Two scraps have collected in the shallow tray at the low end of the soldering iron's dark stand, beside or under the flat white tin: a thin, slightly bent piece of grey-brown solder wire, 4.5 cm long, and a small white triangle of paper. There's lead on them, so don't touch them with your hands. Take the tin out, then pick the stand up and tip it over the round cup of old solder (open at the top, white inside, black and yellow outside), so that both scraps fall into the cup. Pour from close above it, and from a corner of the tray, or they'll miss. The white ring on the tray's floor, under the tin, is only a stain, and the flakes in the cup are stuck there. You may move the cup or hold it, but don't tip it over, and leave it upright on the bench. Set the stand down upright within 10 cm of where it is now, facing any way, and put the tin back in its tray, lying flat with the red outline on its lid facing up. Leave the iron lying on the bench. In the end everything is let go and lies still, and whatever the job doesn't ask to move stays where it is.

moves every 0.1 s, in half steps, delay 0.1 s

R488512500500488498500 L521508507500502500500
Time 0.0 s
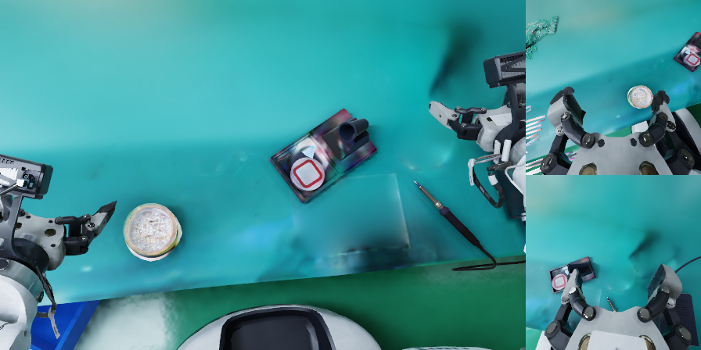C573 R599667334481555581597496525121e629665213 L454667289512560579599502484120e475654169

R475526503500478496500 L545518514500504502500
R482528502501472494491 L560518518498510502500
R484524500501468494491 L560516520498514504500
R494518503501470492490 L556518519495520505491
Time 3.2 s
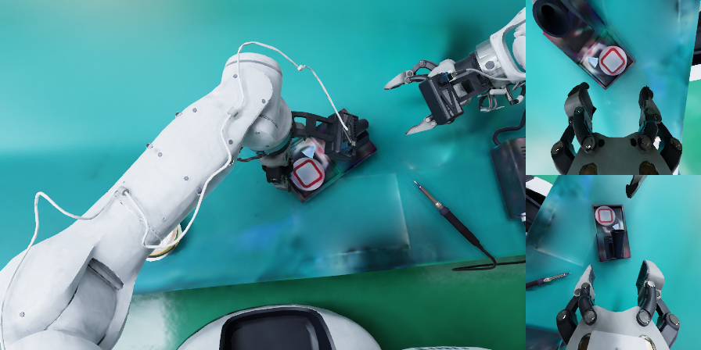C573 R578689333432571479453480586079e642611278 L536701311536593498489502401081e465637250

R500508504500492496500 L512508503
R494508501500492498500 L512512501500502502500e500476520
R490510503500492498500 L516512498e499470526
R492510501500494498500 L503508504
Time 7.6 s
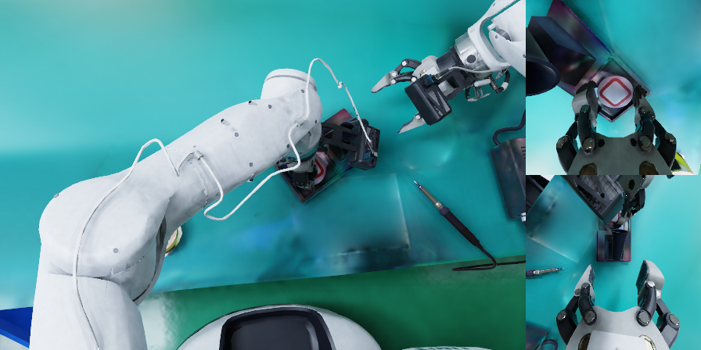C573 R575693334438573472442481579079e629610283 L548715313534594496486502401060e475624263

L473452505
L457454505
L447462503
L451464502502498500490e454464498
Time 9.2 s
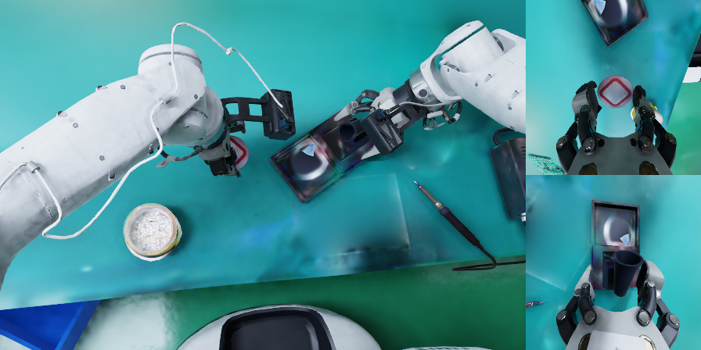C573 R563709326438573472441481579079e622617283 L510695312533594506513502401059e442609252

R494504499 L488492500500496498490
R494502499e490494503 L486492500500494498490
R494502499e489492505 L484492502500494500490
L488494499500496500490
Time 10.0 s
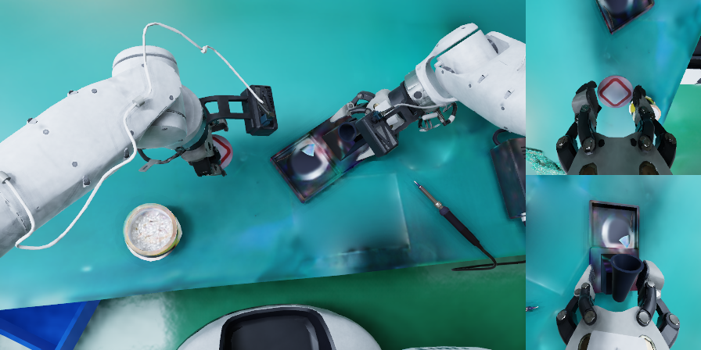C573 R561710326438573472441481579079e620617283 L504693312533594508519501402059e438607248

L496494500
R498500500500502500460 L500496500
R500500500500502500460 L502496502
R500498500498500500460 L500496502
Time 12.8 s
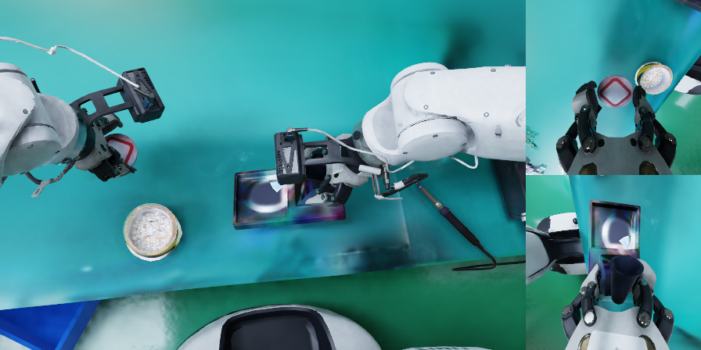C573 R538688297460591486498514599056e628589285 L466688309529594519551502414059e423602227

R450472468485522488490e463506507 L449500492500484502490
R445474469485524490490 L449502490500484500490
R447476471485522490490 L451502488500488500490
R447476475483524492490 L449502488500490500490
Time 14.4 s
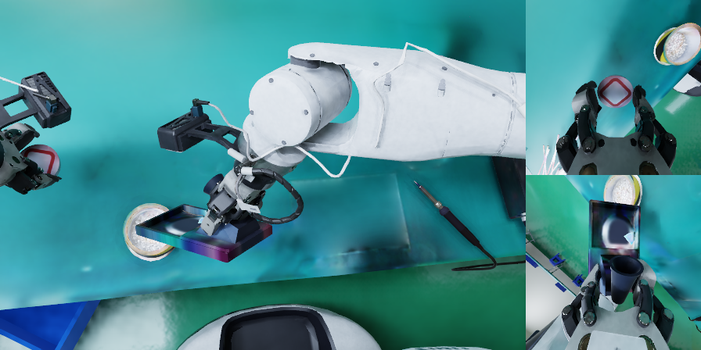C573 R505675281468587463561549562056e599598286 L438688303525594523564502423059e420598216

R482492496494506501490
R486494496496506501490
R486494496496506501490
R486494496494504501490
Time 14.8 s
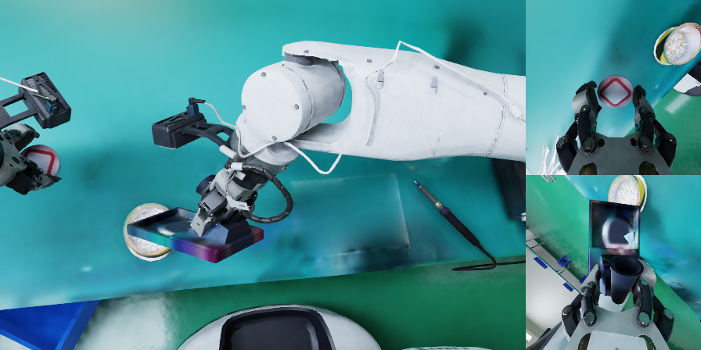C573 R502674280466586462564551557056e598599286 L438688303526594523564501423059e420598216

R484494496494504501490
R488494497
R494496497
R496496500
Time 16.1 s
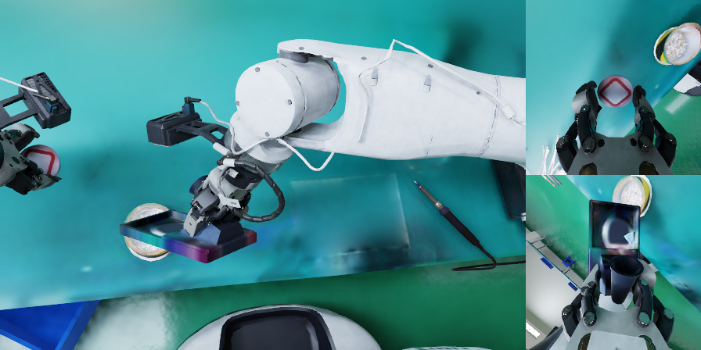C573 R499673279464584460568553551056e596600285 L438688303526594523564501423059e420598216

R456494482489534491490
R457494487489534491490
R459494491487534490490
R459494493485534490490
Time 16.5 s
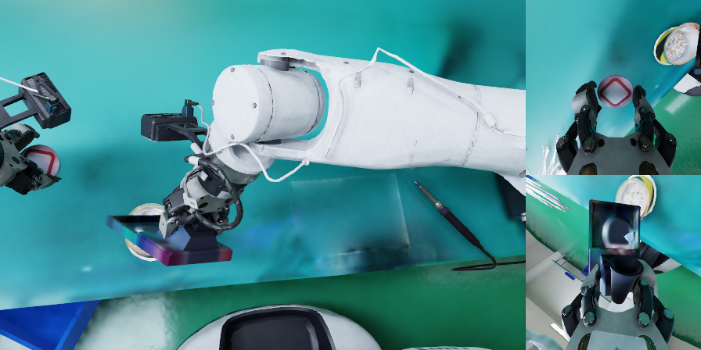C573 R491672277461584462582550528056e592603284 L438688303526594523564501423059e420598216

R461496493485532490490
R460496495485532492490
R462496497483534494490
R466496500483532494490e481488494
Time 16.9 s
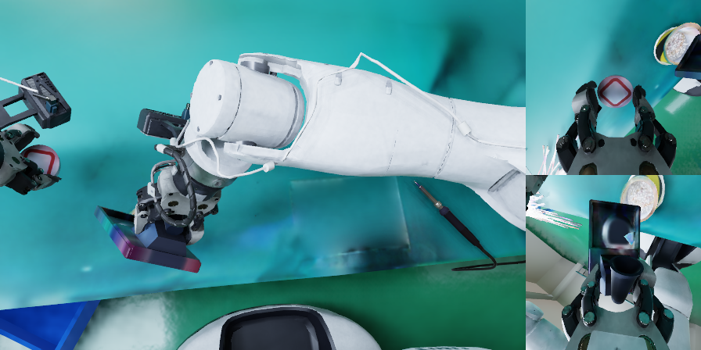C573 R483671276458583463589546501056e587608282 L438688303526594523564501423059e420598216

R482500502491518495490
R487502508497516496490
R483502506493522495490
R486502502491518495490
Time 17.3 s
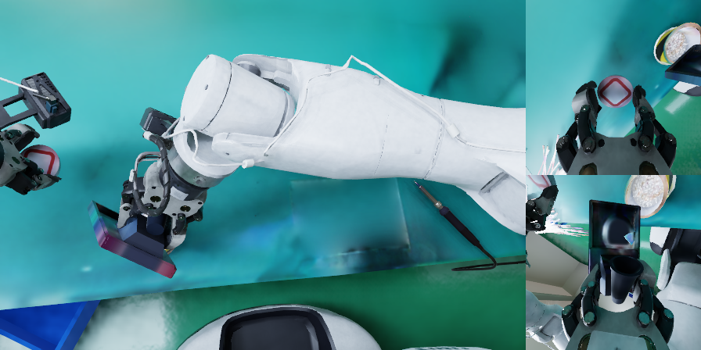C573 R478670276454581463589542481056e584607281 L438688303526594523564501423059e420598216

R492502503494510497490
R493502507496512498490
R489502505492518497490e494488499
R488502502490518497490e494488499
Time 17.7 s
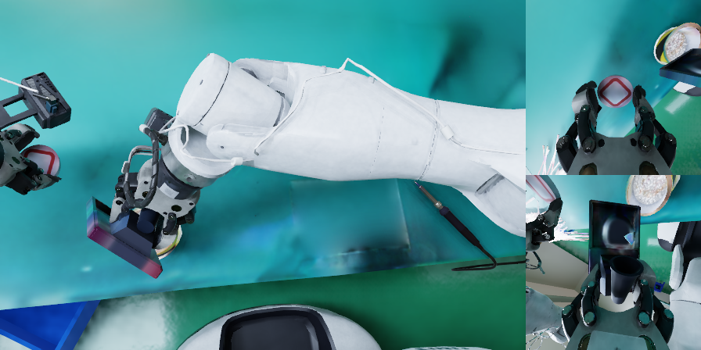C573 R476670276451579464586539469056e583607281 L438688303526594523564501423059e420598216

R491504509494514497490
R495502507496508500490
Re496492500
Re496490500
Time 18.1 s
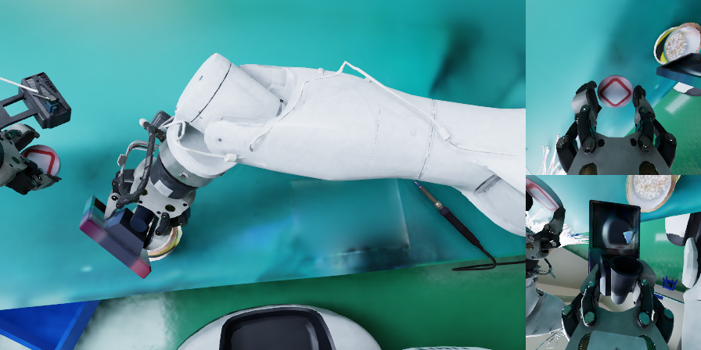C573 R474670277449578464584537460056e582606281 L438688303526594523564501423059e420598216

hold
hold
hold
hold
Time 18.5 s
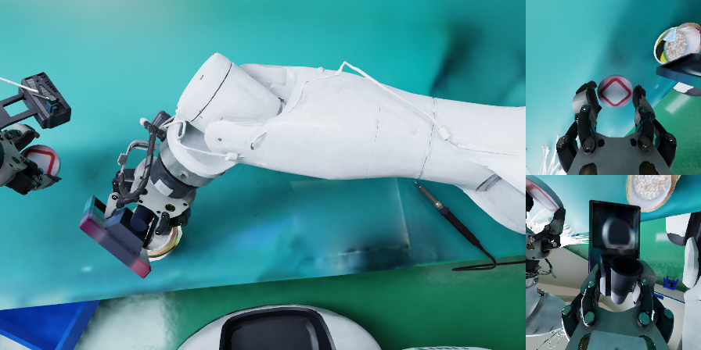C573 R474670277449578464584537460056e582605281 L438688303526594523564501423059e420598216

hold
hold
R512504501500502514490
R524506503499506528490
R540516501494508532490
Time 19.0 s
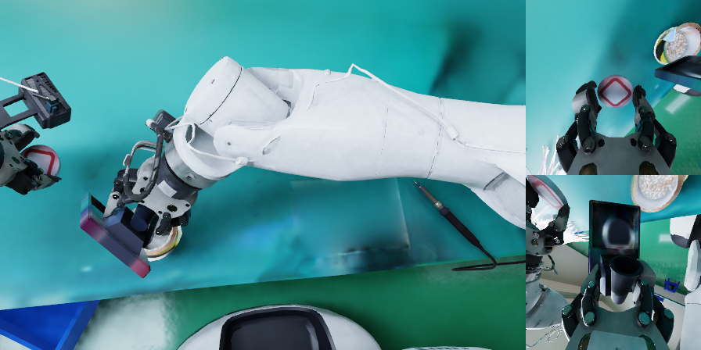C573 R475670278442574466580544459056e587606282 L438688303526594523564501423059e420598216

R537516497494508533490e587532513
R535518496492510531490e578536504
R536522499492510529490
R534522500490510529490
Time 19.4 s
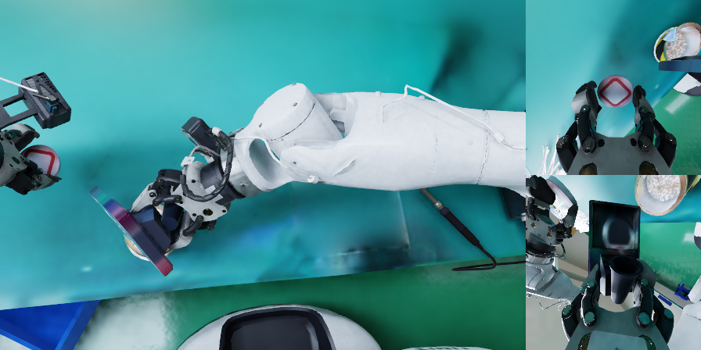C573 R481673279424556469564560452056e604614284 L438688303526594523564501423059e420598216

R534522498486512529490
R532524502484512528490
R530526504482512528490
R528526505482514528490
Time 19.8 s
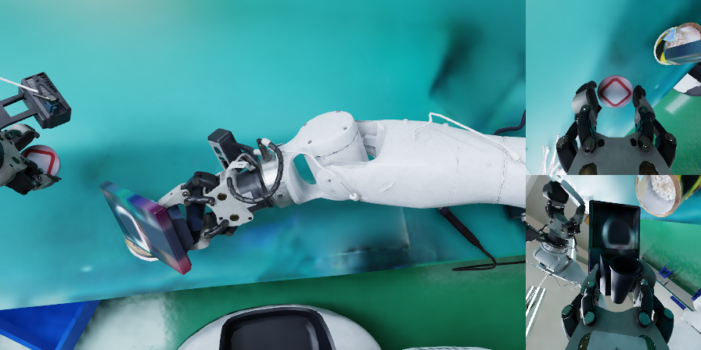C573 R487676280411535471545568442056e615624281 L438688303526594523564501423059e420598216

R530528506483514526490e531564464
R528530505483512526490e521564460
R524528505482512528490
R514520502490508517490
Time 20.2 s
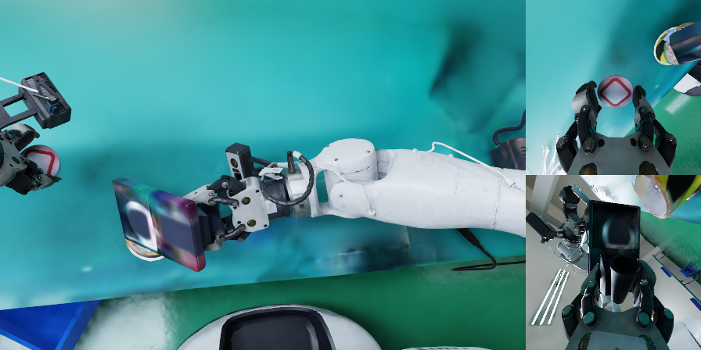C573 R492680281404513477526568431056e620635275 L438688303526594523564501423059e420598216

R514514502488508517490
R516504504487508523490
R512510501490506515490
R510490499488508519490
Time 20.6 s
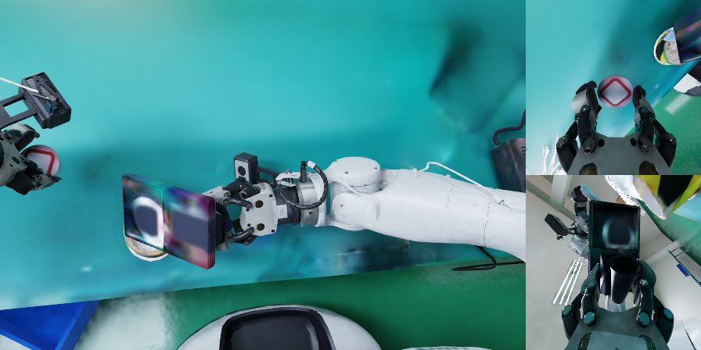C573 R496683282402498481513565425056e620642269 L438688303526594523564501423059e420598216

R514468502484510528490
R512482500488506517490
R504500500
hold
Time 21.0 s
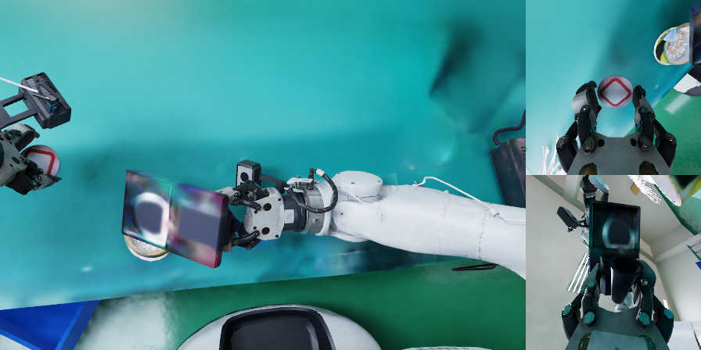C573 R498680282402484487501560420056e621645266 L438688303526594523564501423059e420598216

hold
hold
R512492518505494493490
R524484535510488483490
R526474550519486478490
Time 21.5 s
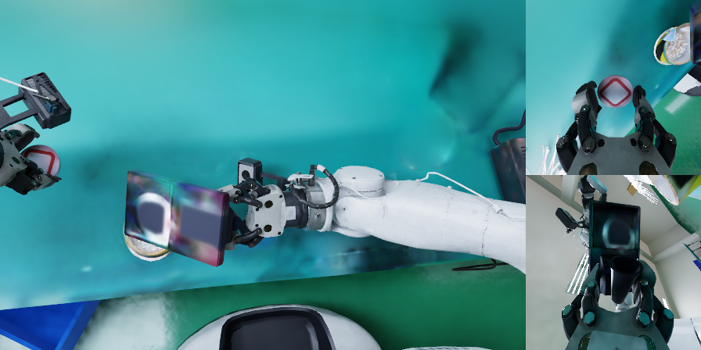C573 R499679284402489483506561421056e621643268 L438688303526594523564501423059e420598216

R519472543521482474490
R510470533523480475490
R506472531523480475490
R505476525523480477490
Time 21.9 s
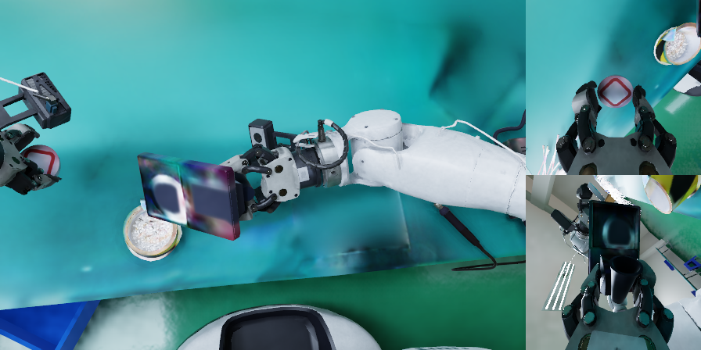C573 R503675292405510470528568432056e624631276 L438688303526594523564501423059e420598216

R501476522525482477490e485452526
R501480520527482477490e483454522
R500476520527480481490
R500480516527480481490
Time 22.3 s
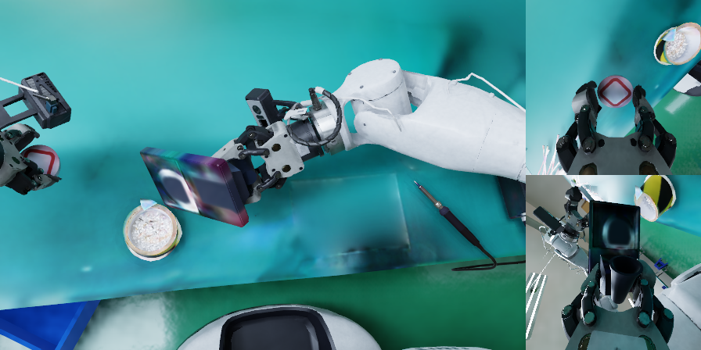C573 R504672295414532461549572451055e621621282 L438688303526594523564501423059e420598216

R504486515527480481490
R507490511527480481490
R505492511529480481490
R507494507528480483490
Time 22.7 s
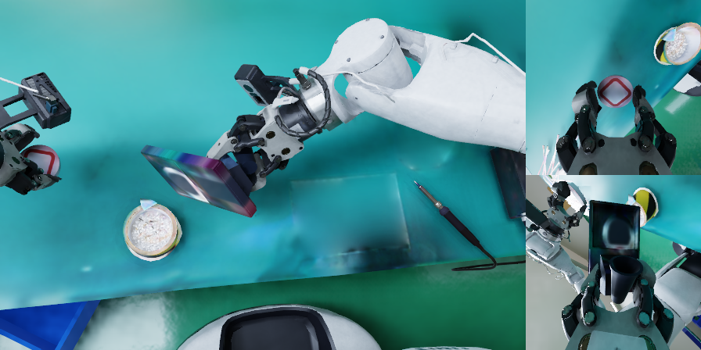C573 R505669297426551456565571473055e615611285 L438688303526594523564501423059e420598216

R509494505528480485490
R514500504530478486490
R512500501530478486490
R514502500530478488490e490472503
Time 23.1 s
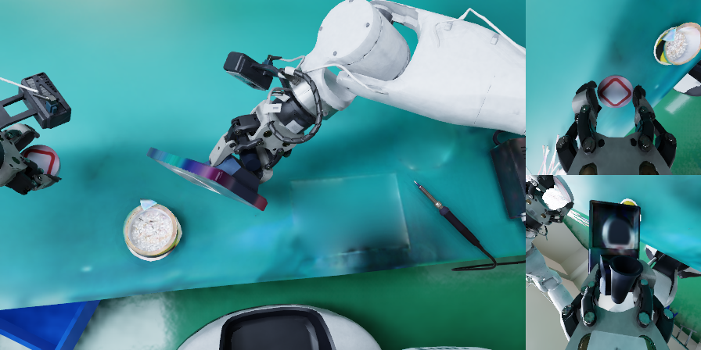C573 R507669298439568459575566498055e611602287 L438688303526594523564501423059e420598216

R516504500530478490490e496476501
R518506498529478492490
R520506499531478492490
R524510499531478492490
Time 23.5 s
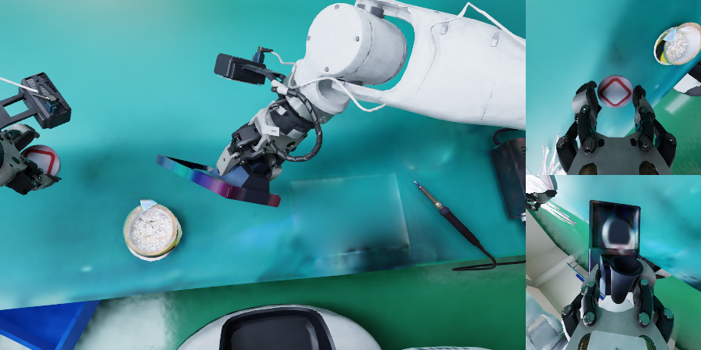C573 R511671298451581466578557525055e610596287 L438688303526594523564501423059e420598216

R526512499531478494490
R530516504531478496490 L522502505506488499490
R532516504531478496490 L541504509513478496490
R535518506531478498490 L546504502515474494490
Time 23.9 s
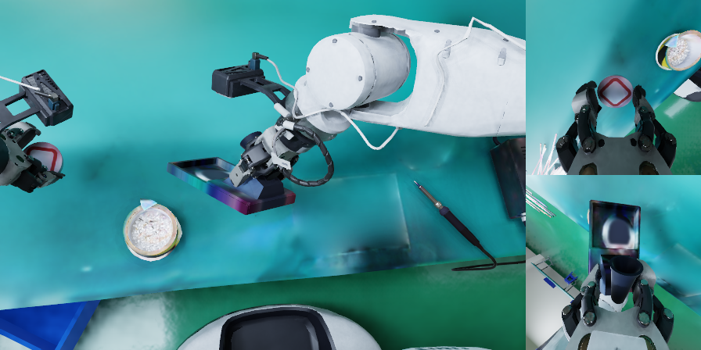C573 R516674297460589478574546550055e612591287 L441688305524593528569504428059e419598215

R538518505530478500490e532494498 L534506500517472494490
R541522509532478500490e539498497 L531506498517470492490
R537522507530478502490 L531508496517470492490
R539524507530478504490 L531508496517470492490
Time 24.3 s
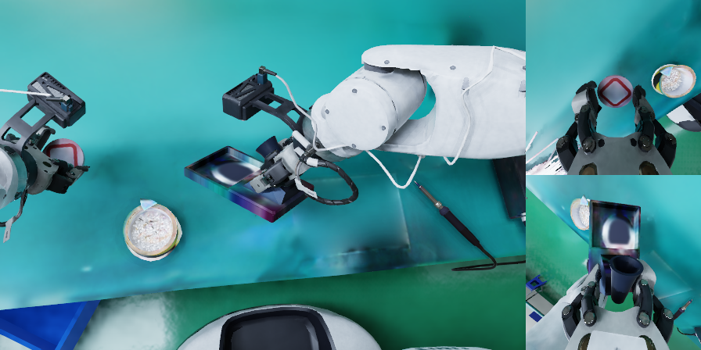C573 R523678299463592493564531570055e618589286 L447688307520587546584509446059e418597210

R543526511530478504490 L533508496517470492490
R546528516530478506490 L531508498517470494490
R546528518530478506490 L533510496515470492490
R548530520527478507490 L533510496515470492490
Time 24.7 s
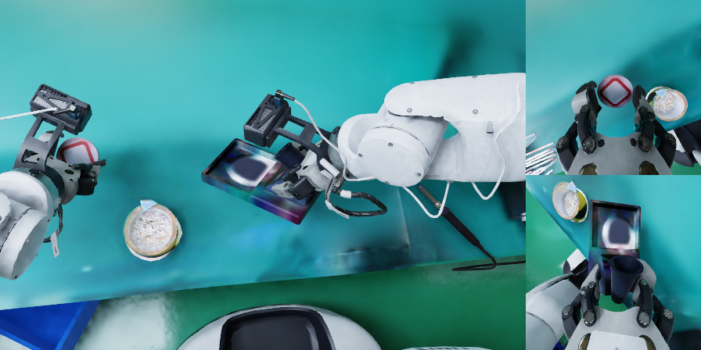C573 R531684301459591507549516586055e625587285 L452689308511578562595511469059e418598207

R546530520527478509490e550514488 L535512496517470492490
R547532526527480509490e552520486 L535512496517470492490
R545536524523478511490 L535514496515472492490
R545536524521480511490 L532514498517472492490
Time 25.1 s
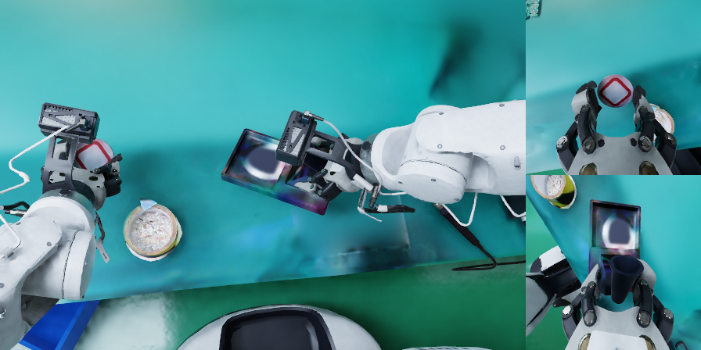C573 R539689306451585517532500595055e634589283 L457691308498568573599509494059e419603210

R545536530521484511490 L532514498517470492490
R542538533519484510490 L539518497515470494490
R542540533517486510490 L544522499515472494490
R534542531513490508490 L547530498509486495490
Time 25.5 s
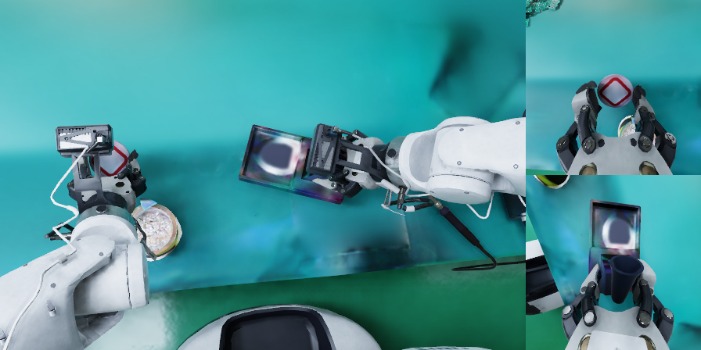C573 R547696311441578521519487597055e640593281 L463693309483558579598503518059e422613215

R528542522509492505490 L539536495
R517530512505494505490e509528495 L523524497
R509526507e506528497 L516520498e512526498
R503524506502500502490 L510520499e513524496
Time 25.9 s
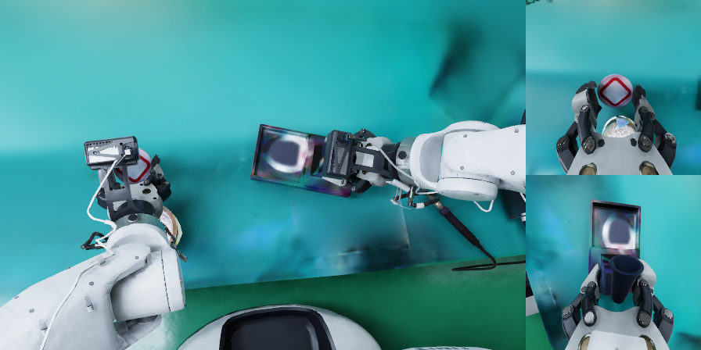C573 R551703315437574522514482597055e642598280 L470698308482557580598502521059e427622217

R501522504 L511524495
R500518502 L506518497
R500514502 L504512499
R500512502 L500510498
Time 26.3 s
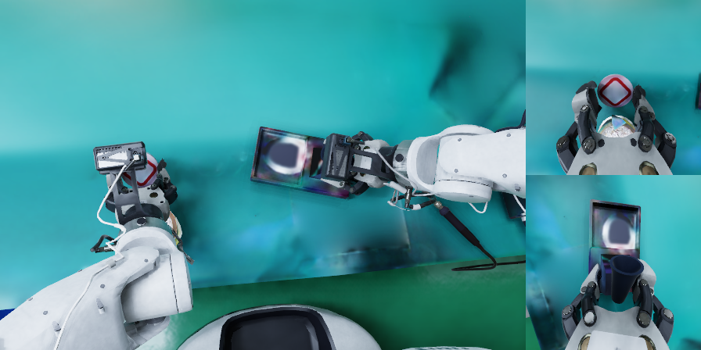C573 R552707315436574522514482597055e641602280 L472702308481557580598502522059e429626217

R500510502 L502508498
R501510504 L502510498
R501510504 L502510498
R502510502 L500510498
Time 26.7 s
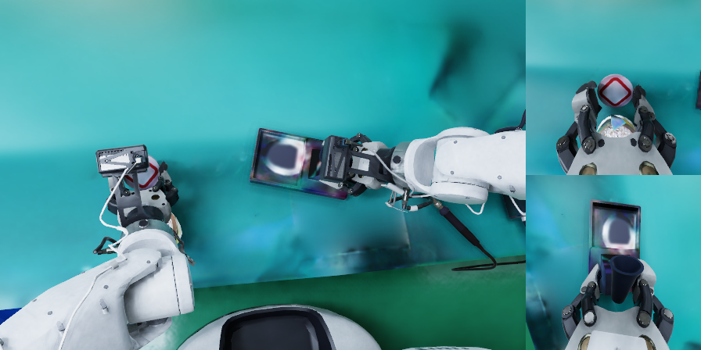C573 R551710315436574522514482597055e640603280 L473704307481557580598502522059e429627217

R500506502 L500504498
hold
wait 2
L504510500486504498490
L508518499472508497490
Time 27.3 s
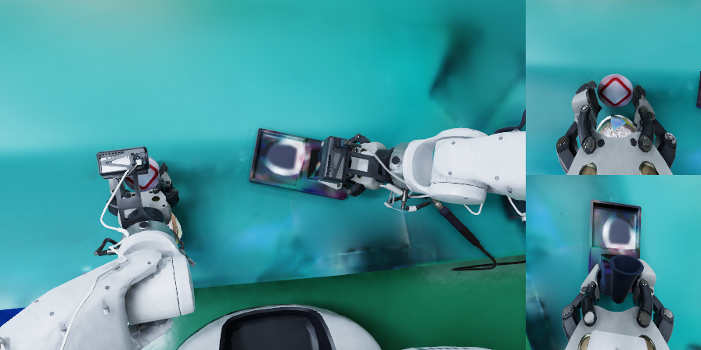C573 R551710315436574522514482597055e640604280 L473706307482559578598502521059e429627218

L504508502478506497490
L502502498484502496490
L503504488490500497490
L501498488
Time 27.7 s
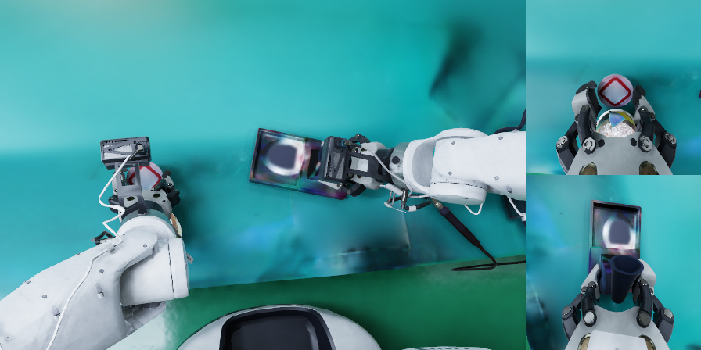C573 R551710315436574522513482597055e640604280 L474709306486571569598502518059e428623221

L502498486
L502498486
L501492490504500500490
L501484492510500503490
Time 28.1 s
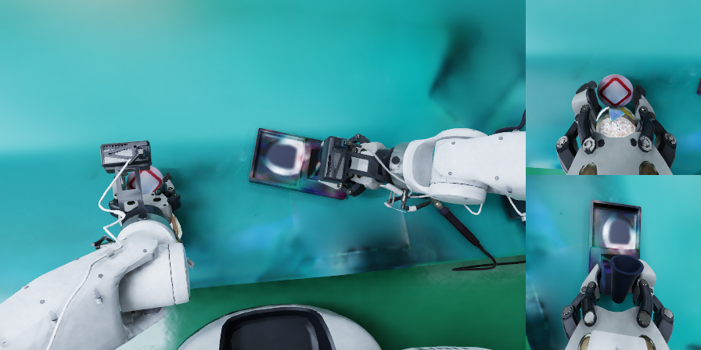C573 R551710315436574522513482597055e640604280 L475708304486571569598502518059e428623220

L501482492516500504490
L503482494518500502490
L499486492514500502490
L499486494514500502490
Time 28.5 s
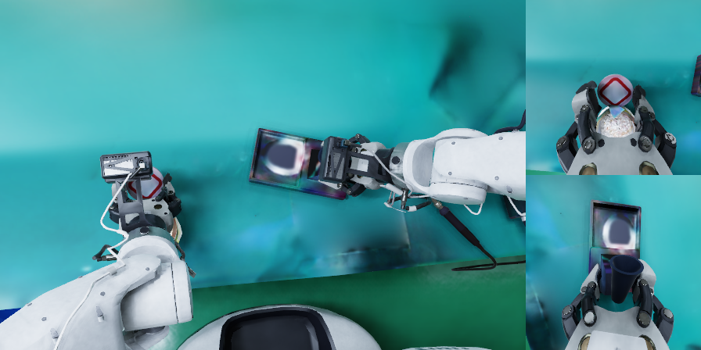C573 R551710315436574522513482597055e640604280 L475704303485562577598502518059e428624217

L501484490514498502490
L502484484512500501490
L502484482512500501490
L502484484514500502490
